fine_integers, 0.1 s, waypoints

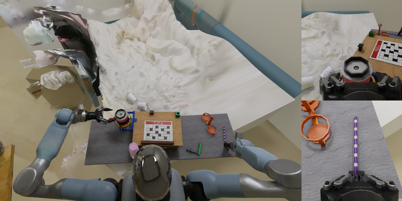R 290 -544 90, 36 -9 -93, -22 -97 0, 7. L 474 238 302, 26 -83 -50, -95 -31 2, 84. Camera -92 0 1296, 56 -2 -83, -5 -100 -2
29041,-54363,9021,30207,-3389,5828,695,47448,23760,30179,18667,-13333,10622,8398

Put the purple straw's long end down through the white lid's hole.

29081,-54416,8970,30180,-3318,5870,0,47579,23606,30868,18566,-13365,10761,8390
